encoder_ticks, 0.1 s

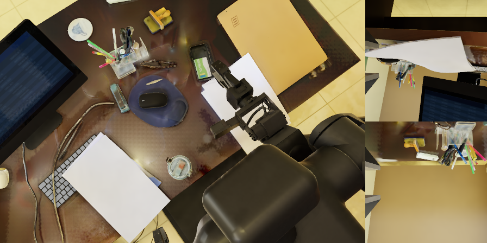R joints 21 -42 45 -150 103 59 35, 342 -184 299, 98 -2 -20, 20 1 98, 35. L joints 30 60 -76 -108 154 -41 -85, 50 252 49, 97 -22 -12, 14 12 98, 34. Camera 168 66 1073, 14 -10 -98, -59 -81 0
2283,1566,2565,342,3220,2716,2444,35,2384,2730,1184,823,3795,1579,1078,34

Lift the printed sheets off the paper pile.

2283,1566,2565,342,3220,2716,2444,34,2383,2720,1186,844,3801,1600,1069,33
